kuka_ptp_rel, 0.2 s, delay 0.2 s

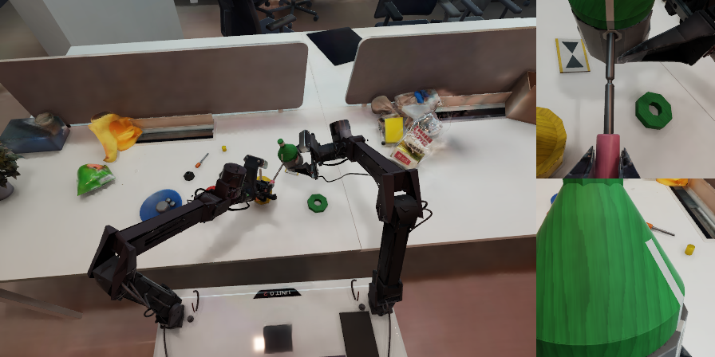R joints 9 112 88 -30 -62 -58, 433 -86 168, 12 91 -39, 99 -10 7, 68. L joints -39 86 57 -2 9 -14, 333 -2 176, 52 -66 -53, -60 -73 32, 14. Camera -153 14 913, 57 -2 -82, -6 -100 -2

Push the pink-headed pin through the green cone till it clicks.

R: GRIP(26.4)
L: PTP_REL {A1 0.05, A2 0.99, A3 1.19, A4 -0.19, A5 0.03, A6 0.02}
L: GRIP(0.0)
